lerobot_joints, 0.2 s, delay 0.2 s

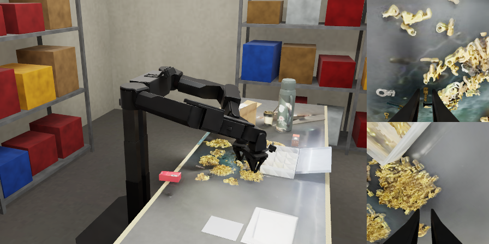R joints -89 23 113 -54 -98 16 70, 698 -182 53, 0 0 -100, 72 -69 0, 16. L joints 77 -6 -96 76 103 66 -64, 597 -5 12, 0 0 -100, -5 -100 0, 17. Torso joints 100. Base. Camera 919 -1604 792, -34 87 -34, 93 37 0
{"right_j1.pos": -89.4, "right_j2.pos": 22.8, "right_j3.pos": 113.1, "right_j4.pos": -54.0, "right_j5.pos": -98.3, "right_j6.pos": 16.1, "right_j7.pos": 70.2, "right_grip.pos": 16, "left_j1.pos": 77.5, "left_j2.pos": -6.3, "left_j3.pos": -96.2, "left_j4.pos": 75.6, "left_j5.pos": 103.4, "left_j6.pos": 65.8, "left_j7.pos": -64.4, "left_grip.pos": 17, "t1.pos": 100.0, "forward.pos": 0.0, "left.pos": 0.0, "turn_left.pos": 0.0}

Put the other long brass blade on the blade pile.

{"right_j1.pos": -89.4, "right_j2.pos": 22.8, "right_j3.pos": 113.1, "right_j4.pos": -54.0, "right_j5.pos": -98.3, "right_j6.pos": 16.1, "right_j7.pos": 70.2, "right_grip.pos": 16, "left_j1.pos": 76.8, "left_j2.pos": -6.7, "left_j3.pos": -96.1, "left_j4.pos": 75.6, "left_j5.pos": 103.4, "left_j6.pos": 65.6, "left_j7.pos": -64.0, "left_grip.pos": 11, "t1.pos": 100.0, "forward.pos": 0.0, "left.pos": 0.0, "turn_left.pos": 0.0}
